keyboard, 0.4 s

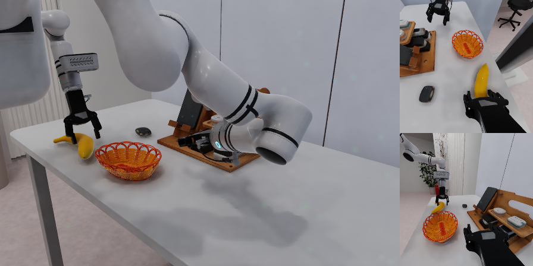R -9 281 715, -38 36 85, 89 -11 44, 62. L -325 339 865, 26 91 -33, -79 0 -62, 61. Camera 371, 0 35 94, 100 0 0

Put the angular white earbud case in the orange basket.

L> a7 r26 w9
